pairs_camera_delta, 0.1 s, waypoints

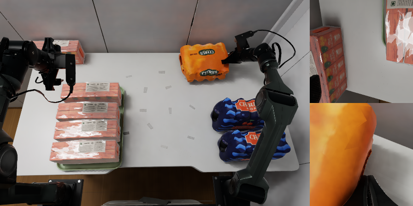R 355 -224 975, -28 -16 95, 91 -37 21, 0. L -332 -123 703, -4 -2 100, 0 100 2, 82. Camera 862, 2 -40 -92

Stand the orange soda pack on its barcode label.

R: position x=-39 y=+9 z=-1 rotation rx=-2.2 ry=-3.1 rz=-3.5 | L: position x=+0 y=+0 z=+0 rotation rx=+0.4 ry=+0.3 rz=-0.1 grip=+1
